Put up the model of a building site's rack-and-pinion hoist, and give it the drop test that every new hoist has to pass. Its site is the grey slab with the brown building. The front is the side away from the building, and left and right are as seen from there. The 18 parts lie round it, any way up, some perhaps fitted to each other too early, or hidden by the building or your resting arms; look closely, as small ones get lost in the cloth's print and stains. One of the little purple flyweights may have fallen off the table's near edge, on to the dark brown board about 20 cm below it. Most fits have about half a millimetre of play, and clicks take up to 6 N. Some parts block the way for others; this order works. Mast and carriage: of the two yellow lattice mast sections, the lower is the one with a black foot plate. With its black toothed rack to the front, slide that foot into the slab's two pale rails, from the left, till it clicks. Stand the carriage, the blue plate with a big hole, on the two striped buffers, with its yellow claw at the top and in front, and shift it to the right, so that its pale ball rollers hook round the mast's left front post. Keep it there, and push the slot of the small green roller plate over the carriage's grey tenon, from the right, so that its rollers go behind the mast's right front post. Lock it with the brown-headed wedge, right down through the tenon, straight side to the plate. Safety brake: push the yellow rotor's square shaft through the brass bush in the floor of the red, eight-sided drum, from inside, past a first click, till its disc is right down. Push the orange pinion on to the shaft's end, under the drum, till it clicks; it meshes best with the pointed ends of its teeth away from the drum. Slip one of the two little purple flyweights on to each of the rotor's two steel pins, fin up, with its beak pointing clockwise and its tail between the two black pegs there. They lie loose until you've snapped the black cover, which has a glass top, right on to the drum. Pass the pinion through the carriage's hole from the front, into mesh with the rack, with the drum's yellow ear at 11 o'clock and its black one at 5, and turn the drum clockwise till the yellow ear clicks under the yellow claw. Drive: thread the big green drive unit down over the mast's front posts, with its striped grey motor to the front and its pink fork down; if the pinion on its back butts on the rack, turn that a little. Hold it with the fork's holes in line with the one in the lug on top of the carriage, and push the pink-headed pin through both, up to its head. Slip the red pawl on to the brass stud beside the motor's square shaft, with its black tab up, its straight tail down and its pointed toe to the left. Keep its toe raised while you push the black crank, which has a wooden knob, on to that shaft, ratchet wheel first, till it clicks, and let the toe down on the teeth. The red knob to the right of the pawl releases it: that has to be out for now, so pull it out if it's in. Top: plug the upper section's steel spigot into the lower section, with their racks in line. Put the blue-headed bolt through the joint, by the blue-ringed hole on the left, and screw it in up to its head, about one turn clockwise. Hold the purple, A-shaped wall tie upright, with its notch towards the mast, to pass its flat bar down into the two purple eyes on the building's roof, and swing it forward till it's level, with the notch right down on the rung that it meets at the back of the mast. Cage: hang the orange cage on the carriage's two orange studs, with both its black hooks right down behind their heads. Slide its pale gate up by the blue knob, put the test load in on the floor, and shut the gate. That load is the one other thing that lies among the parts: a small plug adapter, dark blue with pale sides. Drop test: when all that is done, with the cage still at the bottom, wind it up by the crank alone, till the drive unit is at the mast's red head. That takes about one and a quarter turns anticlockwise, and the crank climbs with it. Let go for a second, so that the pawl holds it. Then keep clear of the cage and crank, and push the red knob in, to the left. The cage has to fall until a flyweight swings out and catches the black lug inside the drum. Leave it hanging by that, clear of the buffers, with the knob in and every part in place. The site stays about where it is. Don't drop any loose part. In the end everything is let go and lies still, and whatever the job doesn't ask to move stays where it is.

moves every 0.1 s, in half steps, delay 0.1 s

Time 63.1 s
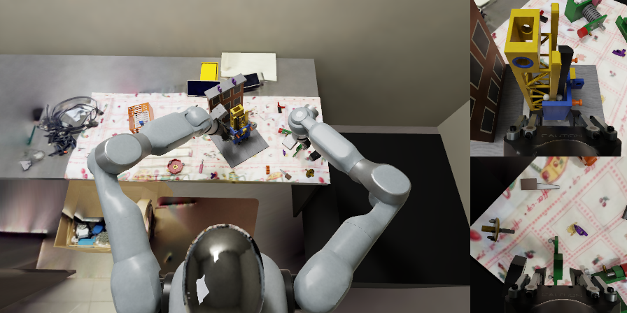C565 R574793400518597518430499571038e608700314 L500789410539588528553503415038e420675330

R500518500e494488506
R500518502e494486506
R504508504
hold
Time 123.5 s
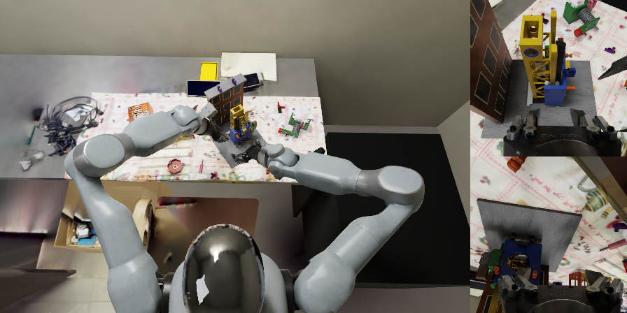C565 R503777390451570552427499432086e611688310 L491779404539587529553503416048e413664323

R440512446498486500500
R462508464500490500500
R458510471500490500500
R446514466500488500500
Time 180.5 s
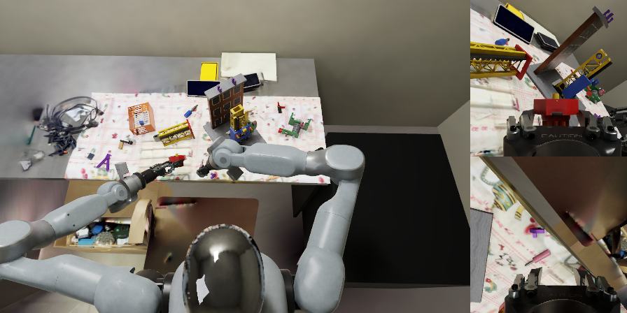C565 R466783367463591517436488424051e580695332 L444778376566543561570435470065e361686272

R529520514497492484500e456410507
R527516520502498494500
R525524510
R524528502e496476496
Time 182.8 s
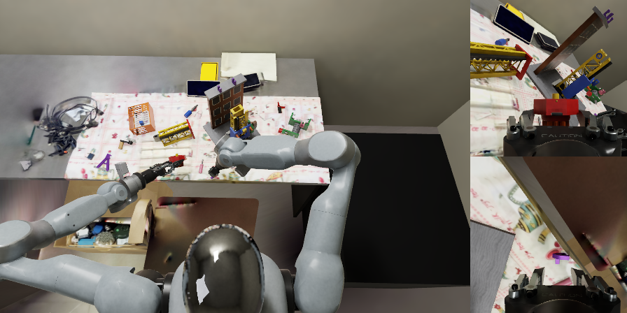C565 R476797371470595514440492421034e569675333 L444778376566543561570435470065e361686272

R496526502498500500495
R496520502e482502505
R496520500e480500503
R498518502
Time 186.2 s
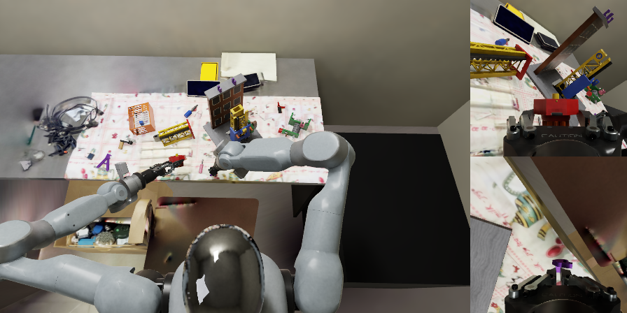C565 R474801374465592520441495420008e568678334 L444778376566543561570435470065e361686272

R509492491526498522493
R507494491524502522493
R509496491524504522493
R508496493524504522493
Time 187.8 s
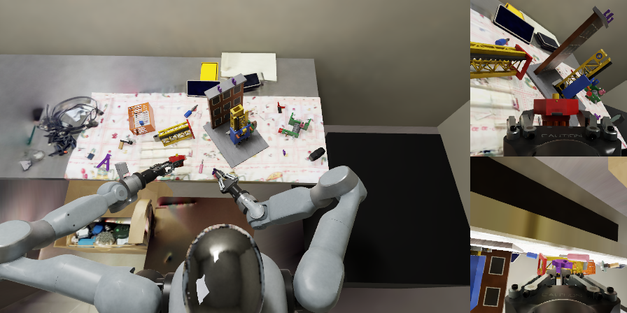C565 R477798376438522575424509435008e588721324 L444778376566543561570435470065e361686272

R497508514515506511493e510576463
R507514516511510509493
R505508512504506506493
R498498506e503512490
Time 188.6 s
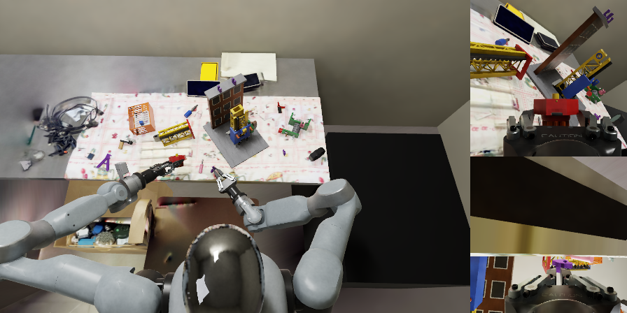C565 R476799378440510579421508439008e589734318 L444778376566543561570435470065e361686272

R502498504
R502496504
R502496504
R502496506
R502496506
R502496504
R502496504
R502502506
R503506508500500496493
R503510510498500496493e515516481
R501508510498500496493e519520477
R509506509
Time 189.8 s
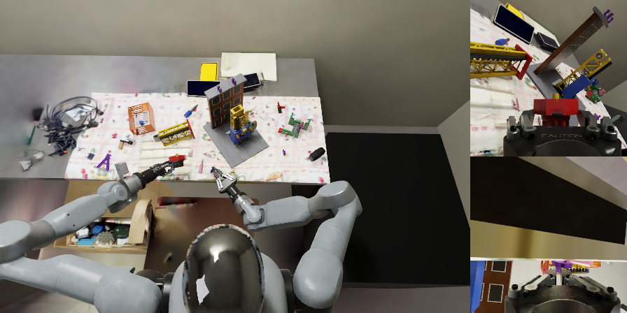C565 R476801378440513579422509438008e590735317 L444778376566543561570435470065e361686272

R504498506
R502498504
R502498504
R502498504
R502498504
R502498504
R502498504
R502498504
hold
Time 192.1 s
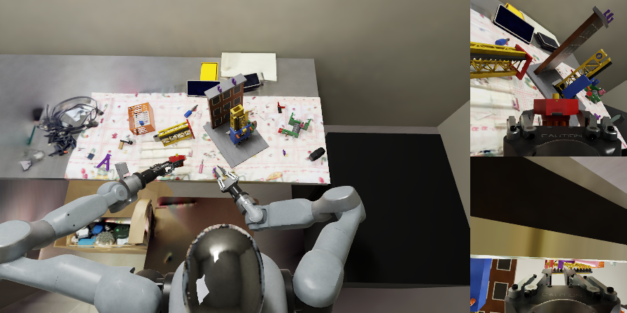C565 R479800378440512579421510439023e594736313 L444778376566543561570435470065e361686272

R507496480487496491500e533484484
R501490492477492481500e538458495
R500474504475492482500
R494468504477490479500
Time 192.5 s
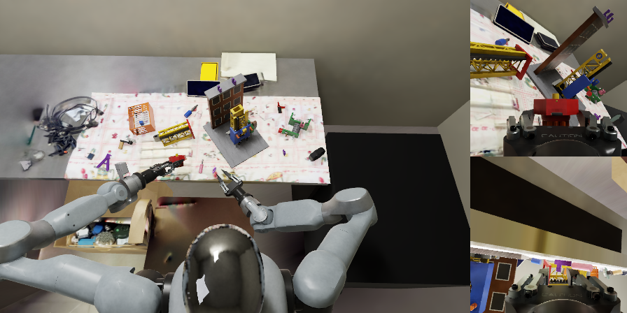C565 R482802374440528575424510436028e600731311 L444778376566543561570435470065e361686272

R494472504477490479500
R494470504477490479500
R494472506476490478500
R495472508477488479500
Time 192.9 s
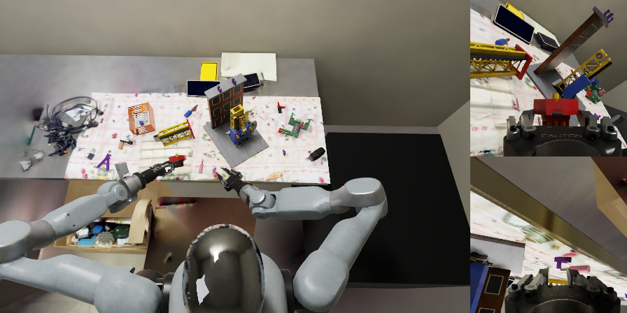C565 R482799374442552563430509429028e603718314 L444778376566543561570435470065e361686272

R495472508477488479500
R497474510476490478500
R497474510476490478500
R497476512476490478500
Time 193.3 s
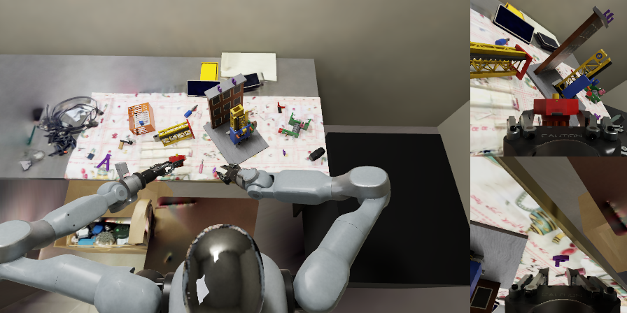C565 R482796374448573545438505422028e601707319 L444778376566543561570435470065e361686272

R497476514478490477500
R499476516478492477500
R499484514487496487500e462444525
R497488514e481462511
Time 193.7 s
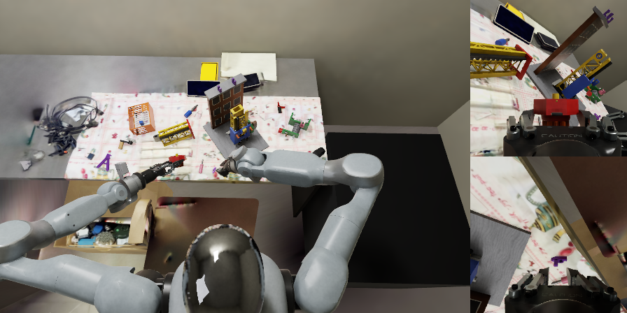C565 R482793375458586528444500417028e594698325 L444778376566543561570435470065e361686272

R504502504
hold
hold
hold
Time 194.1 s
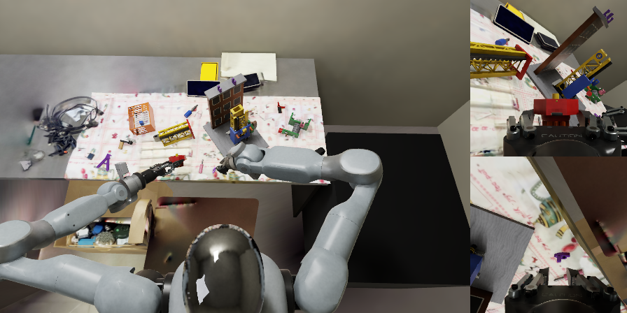C565 R482792376459587528444500417028e591694327 L444778376566543561570435470065e361686272

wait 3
R492516503500500502500
R488530505500498504500
R490538501e477492514
R494530502496500500500e473482514
R494518506
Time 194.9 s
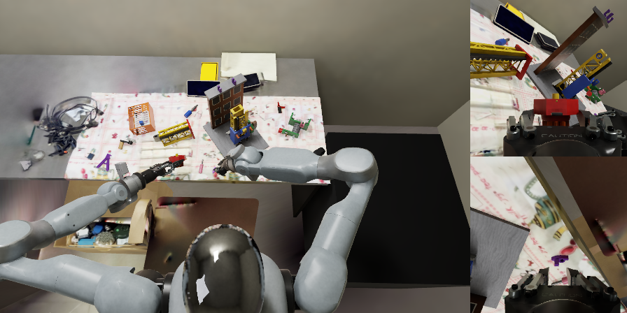C565 R479798376457586527445498417028e588694328 L444778376566543561570435470065e361686272

R497514510
R494516504
R494518502e481488509
R494516502e479484509
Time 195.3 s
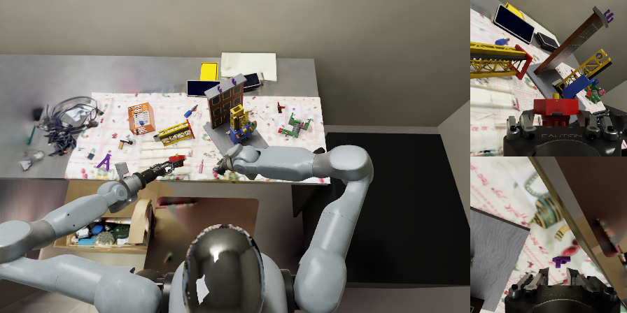C565 R478800378457586526444498417028e585694330 L444778376566543561570435470065e361686272

R496512506
R498508504
R498506500
R500504498
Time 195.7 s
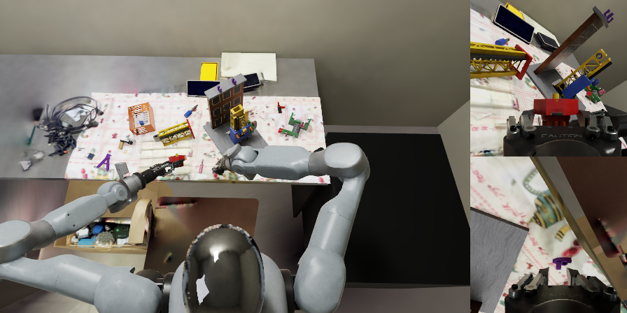C565 R477802379457586527444498417028e582692331 L444778376566543561570435470065e361686272

R500504498
R502504498
R502502498
R500502498
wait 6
R500502498500500500471
R500500498500500500471
R500500500502500500482
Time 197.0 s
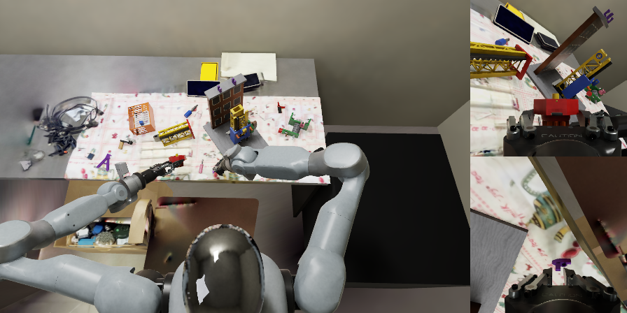C565 R477803379457587526444498417013e582692331 L444778376566543561570435470065e361686272

R500500500502500500493
R500500498500500500493
R502500500500500500493
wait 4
L502502502502502502490e500502502
L510504505506504506490e503506510
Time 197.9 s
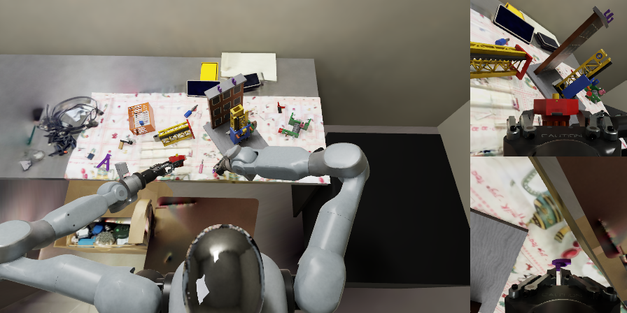C565 R477803379457586527444499417007e582692331 L444778376566543561570436470065e361686272

L519506515513506511490e503512518
L532506524517510515490e506518526
L542504529523512515490e508528534
L553498537529512514490e510536535
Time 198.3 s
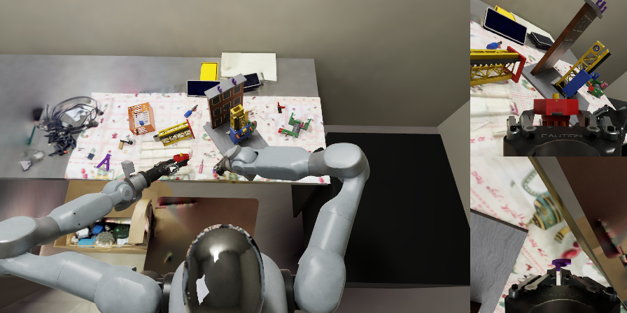C565 R477803379457586527444499417007e582692331 L449780379566543562573446459065e362690276

L561496538531512514490e510546537
L571486541535512510490e512556535
L575476539538508505490e514566531
L573468537540506499490e516572525
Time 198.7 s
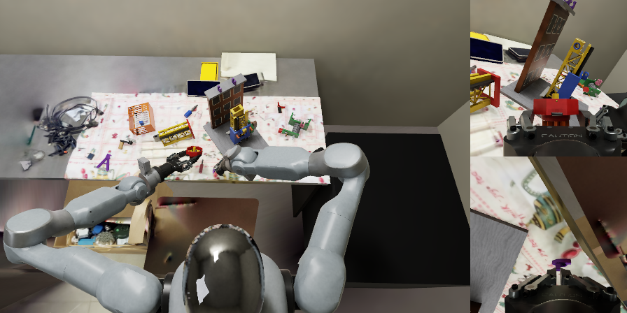C565 R477803379457586527444499417007e582692331 L463779386568534565573465442065e365700283

L570460533540502495490e517578517
L556454534538496494490e519582509
L544448527535494490490e518580499
L528448524533492488490e517576491
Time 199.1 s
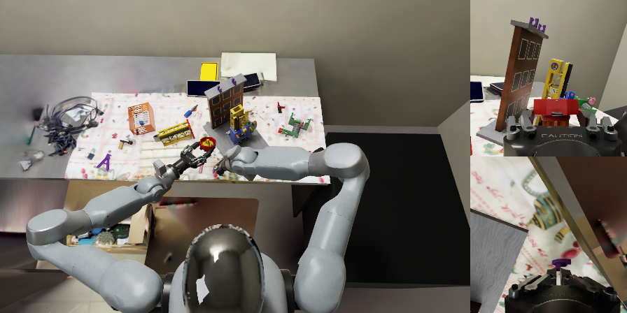C565 R477803379457586527444499417007e582692331 L476771392569512571572481434065e368716286

L513456519529490488490e517572485
L499460516525488490490e515562481
L491466513519488491490e513548481
L491474509516490493490e509536485
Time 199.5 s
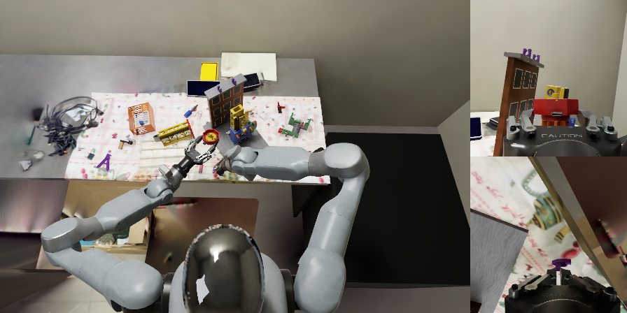C565 R477803379457586527444499417007e582692331 L479762395564492577576489436065e372729283

L494486504510494495490e507522491
L496494502e502508496
L498496502
L498496502
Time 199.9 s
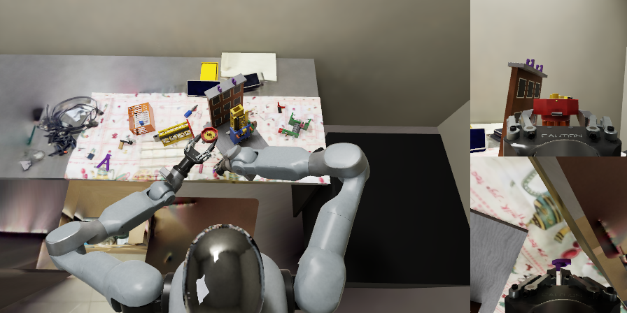C565 R477803379457586527444499417007e582692331 L478760396561486578578490438065e373734281

L498496502
L500496502
L500496502
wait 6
L506506500496500502490
L512512497494500504490
L516510495496502504490
L514510495496502504490
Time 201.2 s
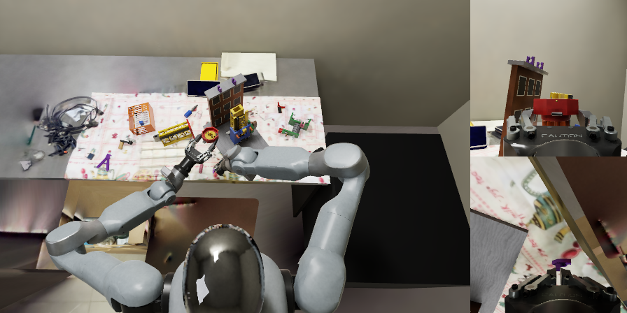C565 R477803379457586527444499417007e582692331 L479761396561489579578490438065e373734281

L512510495e503516488
L514510495496502502490e505520486
L512510495494500502490
L508500497
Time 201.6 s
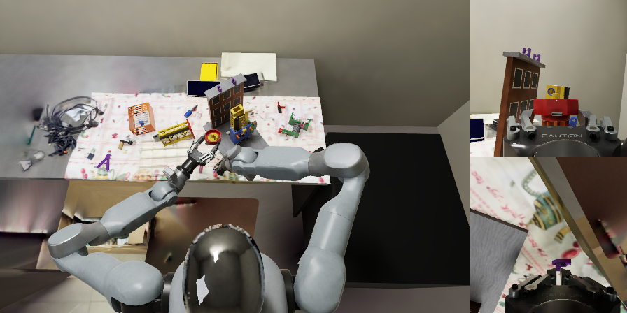C565 R477803379457586527444499417007e582692331 L481764396561493579578490438065e374736280

L506500498
hold
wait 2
R500480500
R500458500
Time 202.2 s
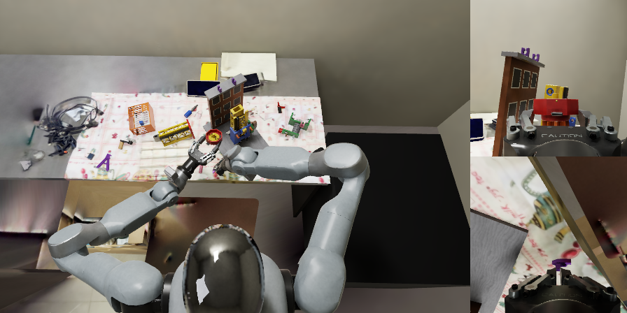C565 R477802378458586527444498417007e583692331 L482764395561494579578490438065e374736280

R514430505502514504493
R531416508507528508493
R534412502505530510493e546456469
R530412496503530508493e536454472
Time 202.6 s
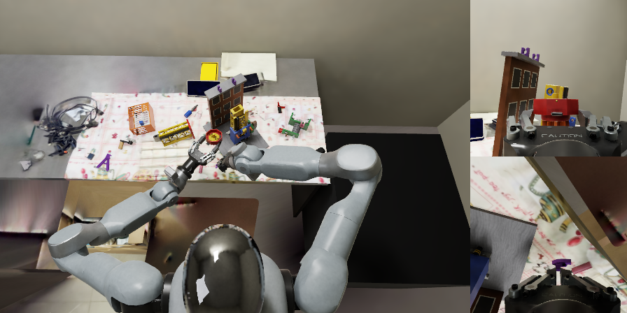C565 R482789379459585534433498425007e589687327 L482764395561494579578490438065e374736280

R530412504504530504493
R524414500500530504493
R518410503498530500493
R514410505498530498493
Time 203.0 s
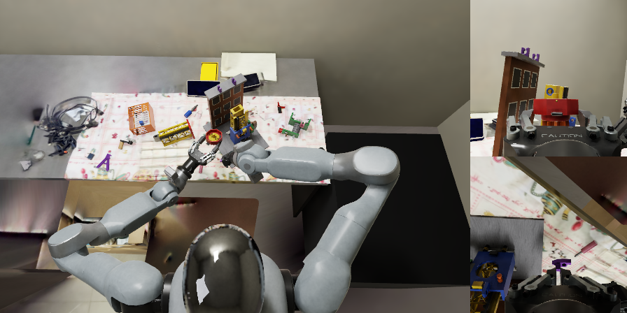C565 R490773379466584542418495444007e594678322 L482764395561494579578490438065e374736280

R504412506496530494493
R496416504493528490493
R491444509498514494493
R493476511
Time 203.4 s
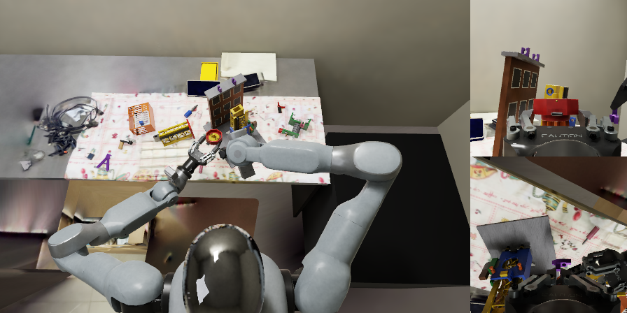C565 R491758379479587544408497462007e590669322 L482764395561494579578490438065e374736280

hold
hold
hold
L512528495497502512490
L523556490491502523490
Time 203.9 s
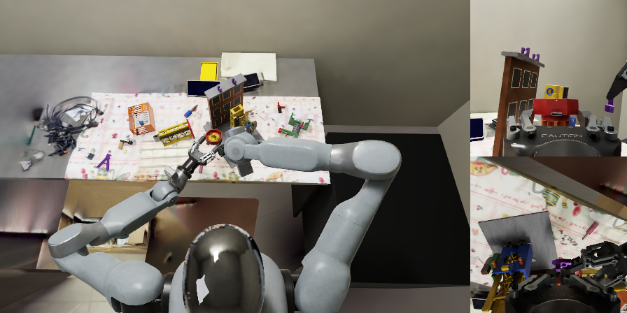C565 R491756380480587544407498462007e589668322 L482765395562495579578491438065e374736280

L521544491493502518490
L524530476503500512490
L528536462509498511490
L528536462504500506490
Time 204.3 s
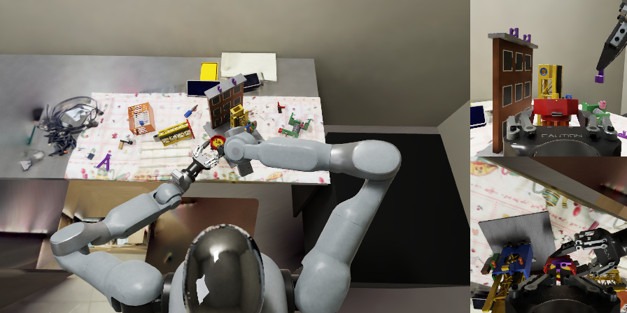C565 R491756380480587544407498462007e589668323 L486775392561504579579501439065e375737281

L521496459514502493490
L519462451525502484490
L520460441523504480490
L518450443523504478490
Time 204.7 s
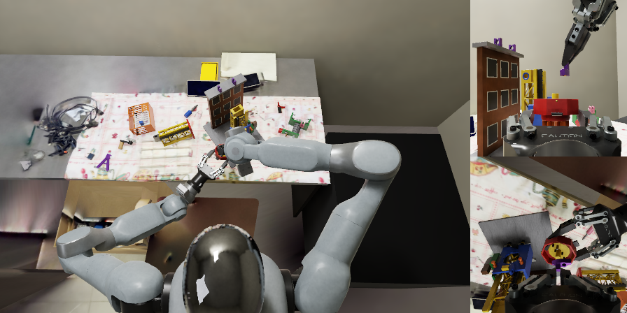C565 R491756380480587544407498462007e589668323 L491773382562491578578504438065e376742279

L510468467513502487490e506524476
L503492492e503516484
L496494504
L498496502
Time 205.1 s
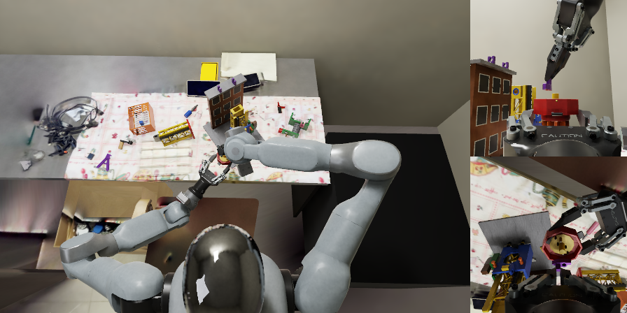C565 R491756380480587544407498462007e589668323 L493768376562480576578503437065e377745275

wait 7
R500504500502498500494
R500510500504496500494
R500518496504496500494
R502520496504496500494
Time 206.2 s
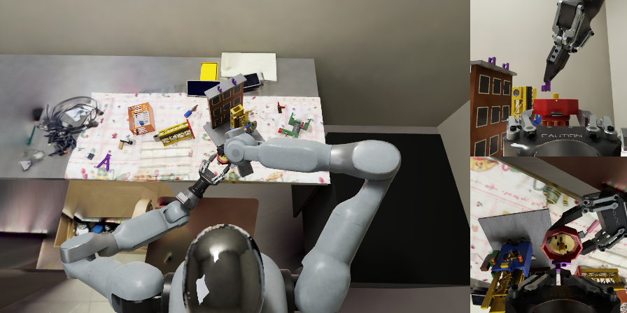C565 R490756381479586546408499461007e589668323 L493768376562480576578503437065e377745275

R502514496
R504508496
R502504498
R502504500
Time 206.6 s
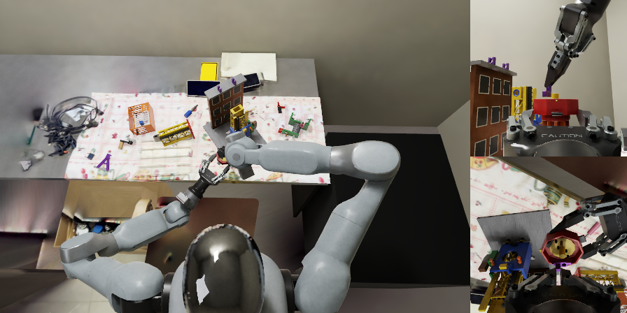C565 R490758380479586547409500459007e590669323 L493768376562480576578503437065e377745275

R502504500
R502504500
R502504500
R502504500
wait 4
R502500500
R502502500
R500506500
R500510498
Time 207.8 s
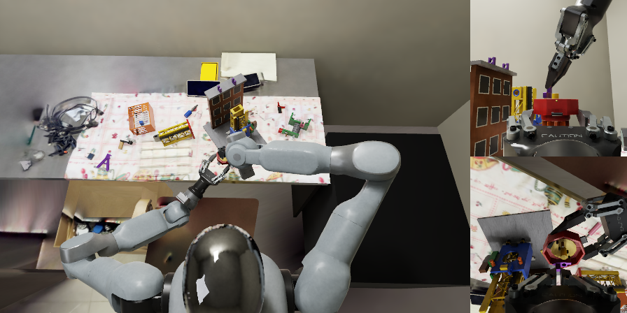C565 R491759380479586547409500459007e590670323 L493768376562480576578503437065e377745275

R500512498
R498512498
R498510498
R498510498
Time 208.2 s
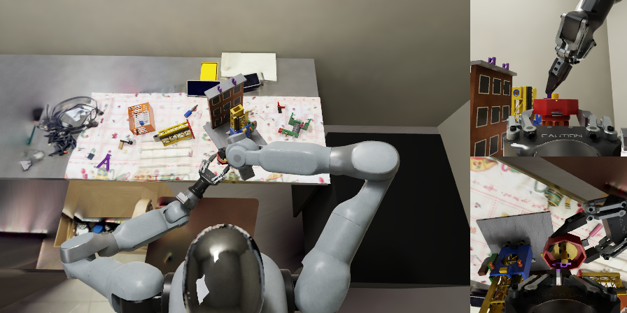C565 R491761380479586547409500459007e590671323 L493768376562480576578503437065e377745275

R498506498
R498504498
hold
hold
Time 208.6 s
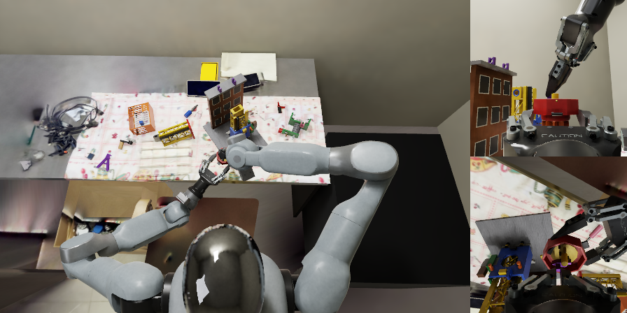C565 R491762380479586547409500459007e590671323 L493768376562480576578503437065e377745275

R500500500500500500514
R500500500500500500507
hold
hold
hold
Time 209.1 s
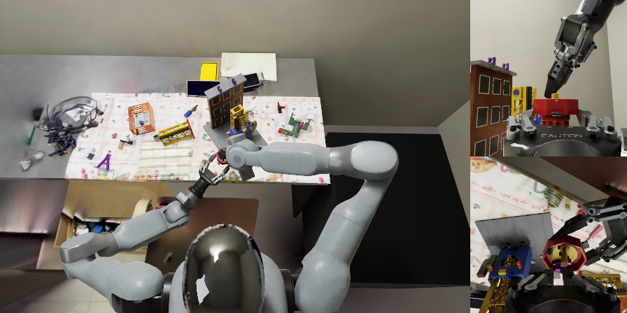C565 R491762380479586547409500459014e590671323 L493768376562480576578503437065e377745275

hold
R507480489500498500507
R515458477500498500507
R538470494502484500506
R555496512502470500500
R553512513500482500500
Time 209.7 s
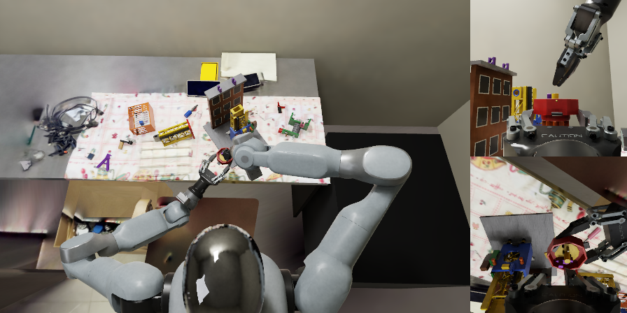C565 R496757379474585545413500451021e597670318 L493768376562480576578503437065e377745275

R549516511498482500500
R557520512498472498500e545504459
R555518516498484498500e530488466
R553516517500484498500
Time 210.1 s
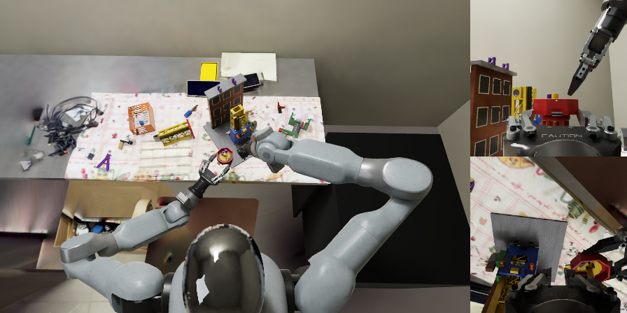C565 R506761381467586540423500437021e608673310 L493768376562480576578503437065e377745275

R557520518502474500500
R557524516500482500500e518490473
R553526513498482498500e505474482
R559524520500474498500
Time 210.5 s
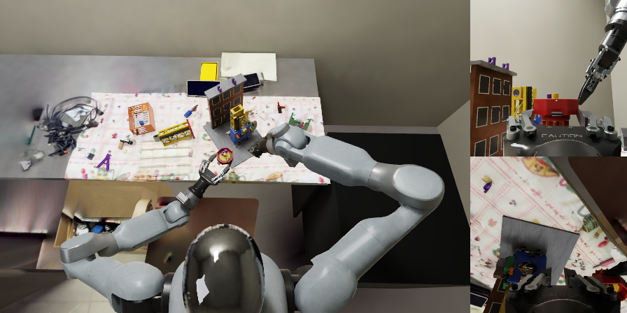C565 R516766383461586534434500425021e612673305 L493768376562480576578503437065e377745275

R556522522500482498500
R556524522500484498500e498484494
R555530516500476500500e492482501
R558526522500482498500
